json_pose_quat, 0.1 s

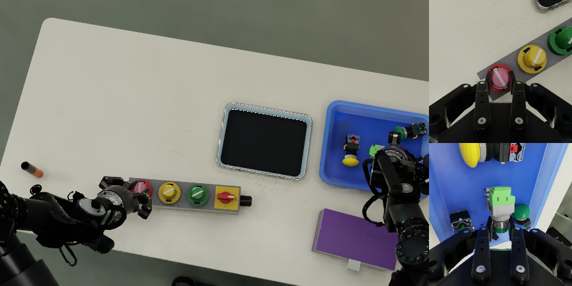R 517 -376 71, 42 -27 -87, 91 7 41, 27. L 313 224 105, 43 -20 -88, -42 -91 0, 32. Camera 135 9 1374, 25 4 -97, 18 -98 0
{"right": {"position": [0.517, -0.376, 0.071], "rotation": [0.252, 0.680, 0.687, 0.052], "gripper": 0.027}, "left": {"position": [0.313, 0.224, 0.105], "rotation": [0.051, 0.948, -0.210, 0.236], "gripper": 0.032}}

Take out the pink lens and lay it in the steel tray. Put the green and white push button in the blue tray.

{"right": {"position": [0.520, -0.373, 0.054], "rotation": [0.259, 0.685, 0.679, 0.048], "gripper": 0.013}, "left": {"position": [0.330, 0.213, 0.126], "rotation": [0.055, 0.946, -0.211, 0.239], "gripper": 0.019}}
